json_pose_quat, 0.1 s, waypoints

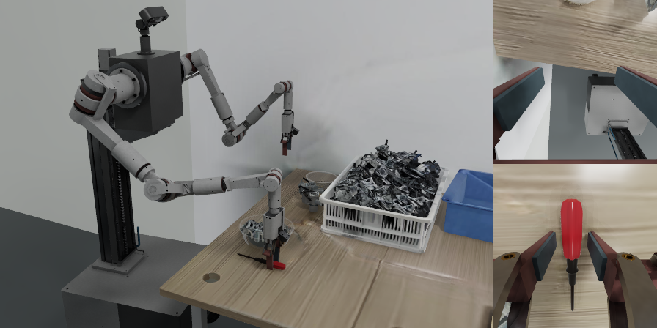R 669 -325 17, 0 0 -100, -17 -98 0, 40. L 529 405 158, 1 -1 -100, 3 -100 1, 78. Base. Head 0 54. Camera 1039 -1707 892, -30 89 -34, 95 32 0
{"right": {"position": [0.669, -0.325, 0.017], "rotation": [0.002, 0.996, -0.087, 0.000], "gripper": 0.040}, "left": {"position": [0.529, 0.405, 0.158], "rotation": [0.004, 1.000, 0.015, 0.005], "gripper": 0.078}, "base": [0.000, 0.000, 0.000], "head": [0.000, 0.950]}

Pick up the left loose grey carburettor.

{"right": {"position": [0.668, -0.325, 0.018], "rotation": [0.001, 0.996, -0.088, -0.001], "gripper": 0.044}, "left": {"position": [0.529, 0.405, 0.157], "rotation": [0.004, 1.000, 0.015, 0.006]}}
